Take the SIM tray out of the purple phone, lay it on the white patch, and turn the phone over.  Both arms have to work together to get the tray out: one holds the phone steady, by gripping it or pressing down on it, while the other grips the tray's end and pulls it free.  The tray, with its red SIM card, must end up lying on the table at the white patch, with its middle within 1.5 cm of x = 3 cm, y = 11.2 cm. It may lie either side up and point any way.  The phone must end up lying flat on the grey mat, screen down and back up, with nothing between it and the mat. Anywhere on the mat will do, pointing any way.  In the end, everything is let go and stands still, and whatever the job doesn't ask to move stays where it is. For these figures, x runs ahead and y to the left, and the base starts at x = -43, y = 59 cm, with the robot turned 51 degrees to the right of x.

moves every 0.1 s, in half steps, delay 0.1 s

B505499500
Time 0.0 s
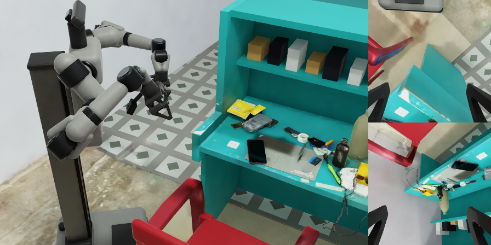C534 R485703572557582508485501599089e405698520 L472755679496600495481504598089e405696730

B509498499
B514497499
B517496499
B519496499
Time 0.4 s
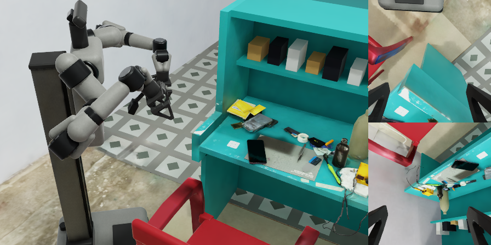C534 R487703572557582508485501599089e407698520 L474755679496600495481504598089e406696730

B519496498
B519495498
B519495498
B519495498
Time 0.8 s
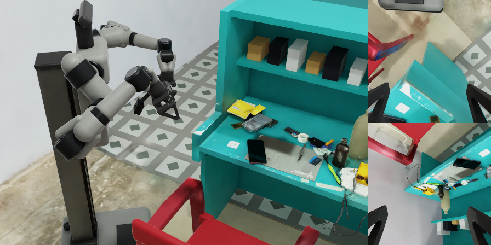C534 R492703572557582508486501599089e412698520 L479755679496600495481504598089e412696730

B519495498
B518495498
B518495498
B518495498
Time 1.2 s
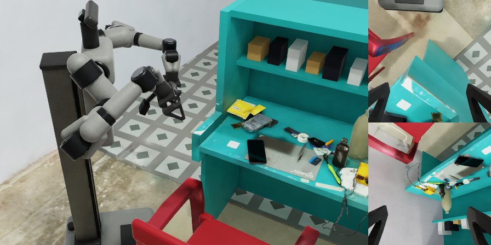C534 R496703571557582507486501599089e416698519 L484755678496600495481504598089e417696729

B519495498
B519495499
B519495499
B519496498
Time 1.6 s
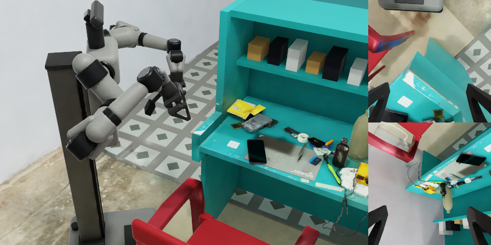C534 R501703570557582507486501599089e421698519 L489755678496600495482504598089e422696729

B518496498
B518496498
B518495498
B519495498
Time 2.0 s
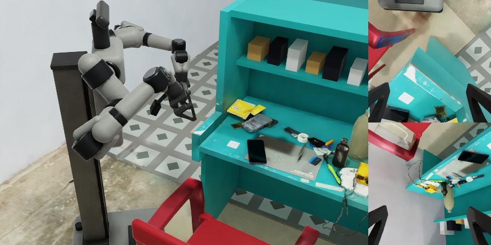C534 R506703570557582507487501599089e425698519 L494755677496600495482504598089e428696729

B519495498
B519495498
B519495498
B519495498
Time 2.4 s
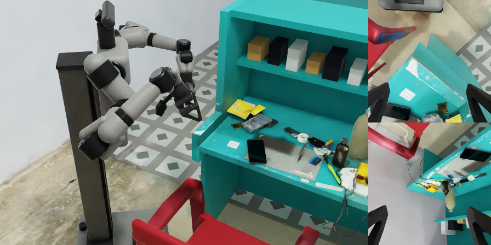C534 R511703569557582507487501599089e430698518 L500755676496600495482504598089e433696728

B519495498
B519495499
B518495499
B518495498
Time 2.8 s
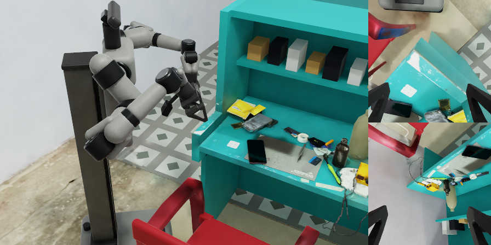C534 R516703569557582506487501599089e434698518 L505755676496600495483504598089e439696728

B518495498
B519495498
B519495498
B519495498
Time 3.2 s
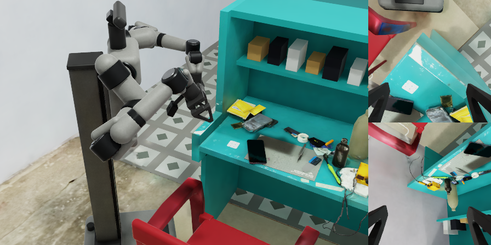C534 R520703568557582506488501599089e439698518 L510755675496600495483504599089e444696728

B519496498
B518496498
B518496498
B518495498
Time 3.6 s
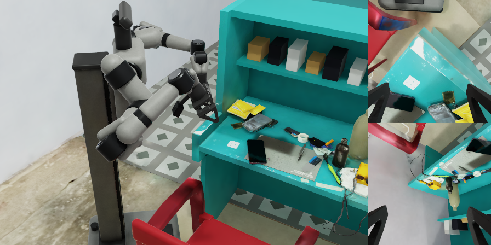C534 R525703567557582506488501599089e444698517 L515755675496600496484504599089e449696727

B519495498
B519495499
B519495498
B519495498
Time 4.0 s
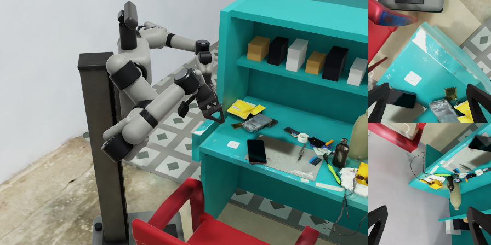C534 R530703567557582506489501599089e448698517 L520755674496600496484504599089e455696727

B519495498
B514496499
B509497499
B505498500
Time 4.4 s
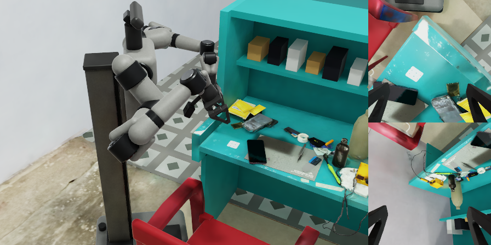C534 R534703566557582506489501599089e452698516 L525755673496600496484504599089e459696726

hold
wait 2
R502500498e500500500
R505500495502502500500e502502500
R511498489506506501500e502504500
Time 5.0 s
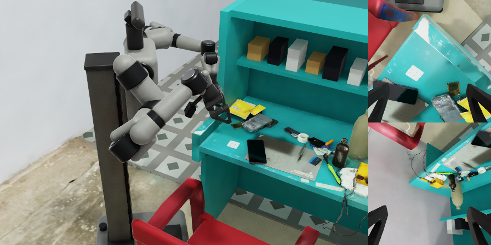C534 R535703566557582506489501599089e453698516 L526755673496600496484504599089e460696726

R518498484508510501500e504506500
R525494477512514499500e506508501
R532494471514516500500e506510501
R536494468518518500500e510510499
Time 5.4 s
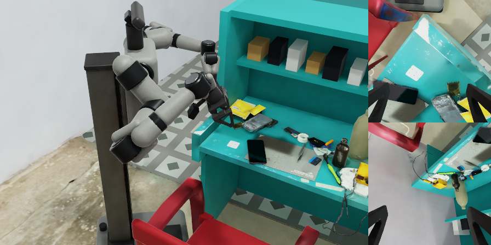C534 R538704562555583507495495600089e454699516 L526755673496600496484504599089e460696726

R538496466520518502500e512512499
R541498462522520503500e514514500
R547500459522522503500e516516502
R549504457524524503500e518516502
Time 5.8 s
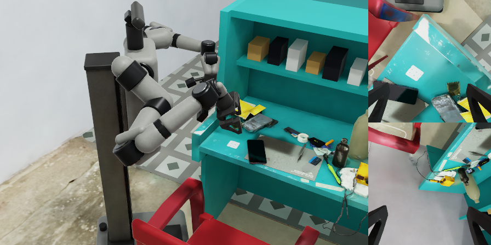C534 R546706555554584510509482598089e456702516 L526755673496600496484504599089e460696726

R551508458526524503500e518518502
R551514460528524505500e520520504
R553522462530524505500e524522505
R554526466529524507500e527522507
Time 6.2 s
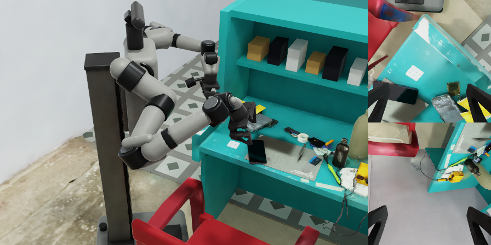C534 R556710547551584517527466590089e461706517 L526755673496600496484504599089e460696726

R556534472527522509500e531522508
R557540480527520509500e535520508
R557546491527520511500e535520510
R556552501527518513500e539520513
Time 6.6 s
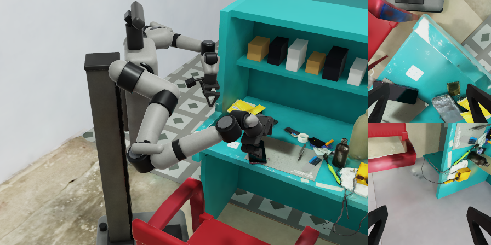C534 R567721543546585526544453577089e467710519 L526755673496600496484504599089e460696726

R555554514524516515500e543518515
R553558526522514515500e544516517
R552560540518510516500e546512519
R548564552516508518500e550510522
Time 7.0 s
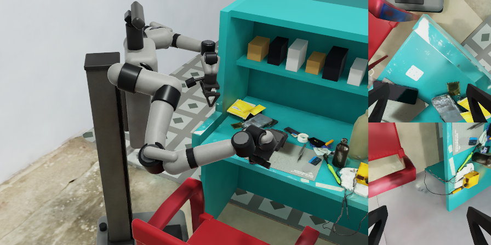C534 R577736547537586535558449564089e475714522 L526755673496600496484504599089e460696726

R543560563514504518500e550508522
R538558573510502515500e552504524
R533558580506500515500e551500526
R524556587504496517500e551498528
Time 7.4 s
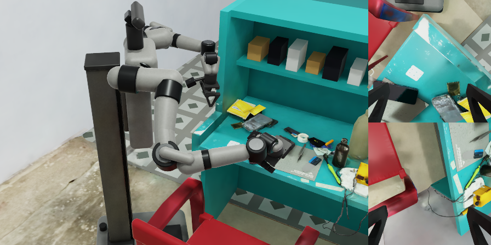C534 R583751561524588541567454559089e485715526 L526755673496600496484504599089e460696726

R518554591500494516500e551494530
R511548592494494513500e549490530
R506546589491492511500e547488530
R500542585489488509500e547486532
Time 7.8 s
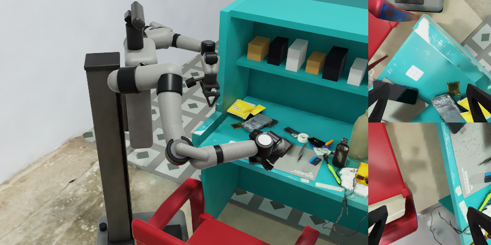C534 R584765580510591539569465563089e494714532 L526755673496600496484504599089e460696726

R495540578487488507500e543482531
R492536572485488504500e541480529
R489534561483488504500e537480528
R488530551482486502500e535480528
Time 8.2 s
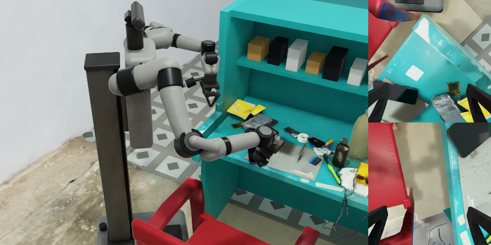C534 R580776596500596530564478573089e503711538 L526755673496600496484504599089e460696726

R489526543482486500500e531478526
R488524537482488498500e527478525
R491522527482488496500e524478523
R491520521482488496500e522480521
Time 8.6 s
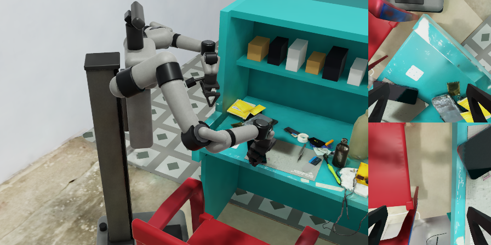C534 R575783604496599516557489582089e508707543 L526755673496600496484504599089e460696726

R494516513485490494500e518482518
R497512510487490494500e516484516
R499510506489492495500e513486514
R502506502491494495500e511488511
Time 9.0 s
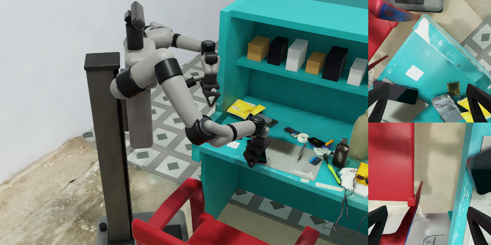C534 R572788607497600504549498587089e511704547 L526755673496600496484504599089e460696726

R504504502493496495500e509490509
R506502501e505494507
R504498500e504496502
R504498500
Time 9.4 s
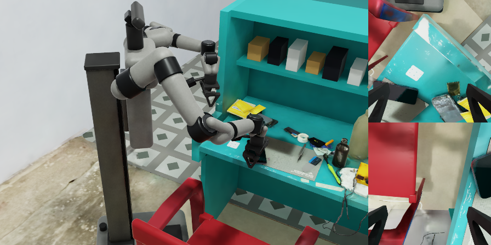C534 R571789607499600500547501588089e513703548 L526755673496600496484504599089e460696726

R504498500
hold
hold
hold
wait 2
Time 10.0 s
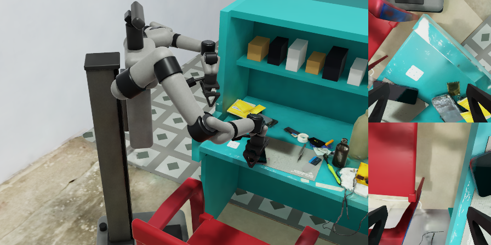C534 R572788607499600500547500588089e513703548 L526755673496600496484504599089e461696726

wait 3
L506506497500494502500
L513510493498486502500
L526518487498474504500e513504493
L532526484498468504500e519506492
L545528481496464504500
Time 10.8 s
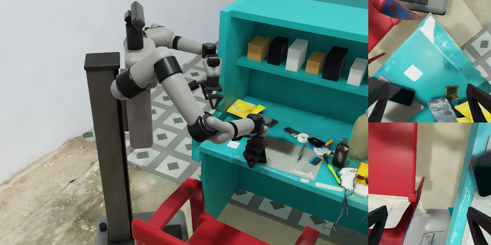C534 R572788607499600500547500588089e513702548 L528759671494600494472504596089e462699725

L553528480496460504500
L551536476495458505500e529532477
L550538472495458505500e533522478
L559534477496458504500
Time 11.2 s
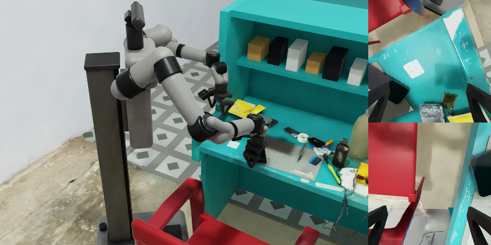C534 R572788607499600500547500588089e513702548 L537766666492599489445505584089e467706721

L566532473496458504500
L560538471495458505500e540530466
L556542468493460505500e544518467
L580540483494456503500
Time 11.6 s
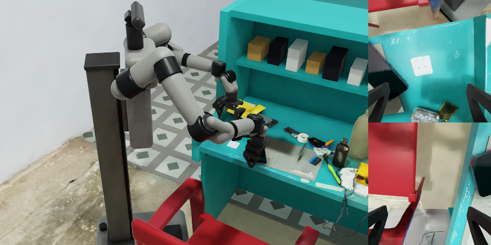C534 R572788607499600500547500588089e513702548 L548775661492598483422504563089e474713714

L599542494496452504500
L603546494495452505500
L605546494493454505500e572512432
L593544499494460503500e568500437
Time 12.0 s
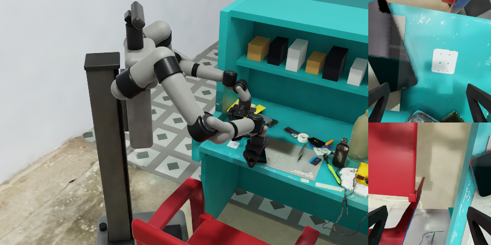C534 R572788607499600500547500588089e513702548 L567786661493597479406501533089e484719703

L581536499496466502500
L552532490496476502500
L531530492496482502500
L519522494498488500500
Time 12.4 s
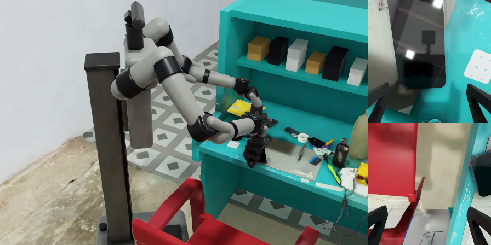C534 R572788607499600500547500588089e513702548 L580794661496597475401499512089e495719692

L512518501500492500500
L508508497
L506506499500496500500
L506502501
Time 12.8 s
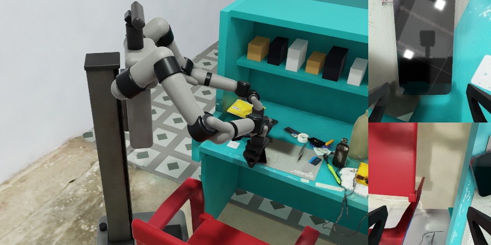C534 R572788607499600500547500588089e513702548 L581798661496596474400498508089e497720688

L504500502
L504498504
L504498504
L504498504
L504498502
L504498502
L504498502
L504500502
L504498502
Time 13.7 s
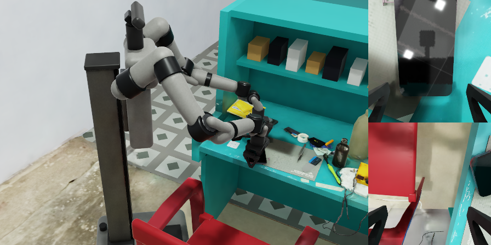C534 R572788607499600500547500588089e513702548 L581798661496596474400498507089e497720688

hold
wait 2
L500508502
L502516502
L500514502
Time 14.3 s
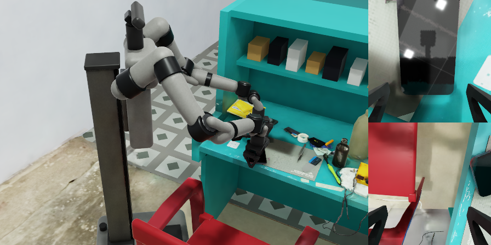C534 R572788607499600500547500588089e513702548 L582799662497597474400498506089e497720688

L500510498
L502510496
L500514496
L500512496500500498500
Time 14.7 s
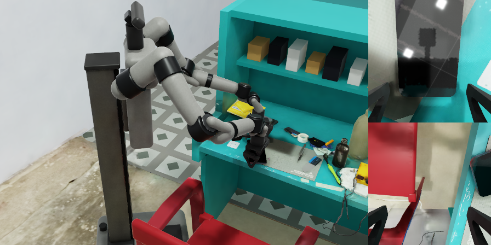C534 R572788607499600500547500588089e513702548 L582801662497597475400498505089e498720686

L502510496
L500508498
L498510498
L498510498
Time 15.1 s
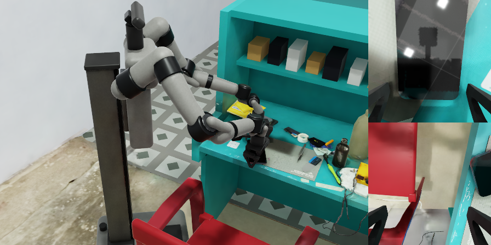C534 R572788607499600500547500588089e513702548 L582803662498597475400499504089e499720685

L496512496
L498510496
L498510496
L498510496
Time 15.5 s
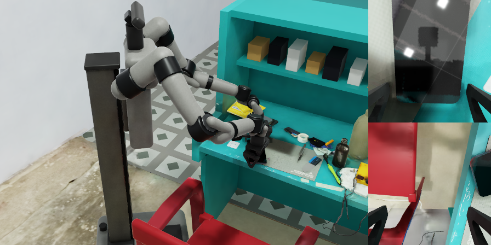C534 R572788607499600500547500588089e513702548 L582805662498597475400499504089e499720684

L500508496
L500508496
L500508496
L500508496
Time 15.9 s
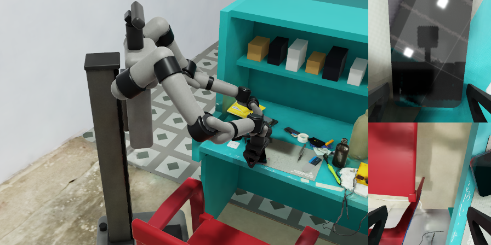C534 R572788607499600500547500588089e513702548 L582807662498597475400499504089e500720683

L500504496
L498502496
L498502496
L498502498
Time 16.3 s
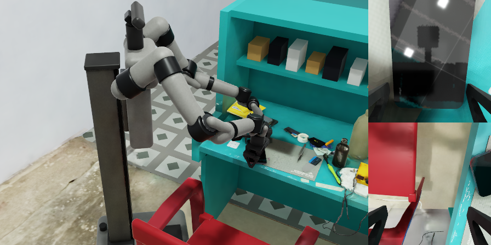C534 R572788607499600500547500588089e513702548 L582807662498597475400499504089e501720682

L498502496
L496502496
L498502496
hold
L498502496
L496502498
L496502498
hold
L500498496
L500498496498502500460
L502498496498502500460
L500500498500502500460
L498502500500500500460
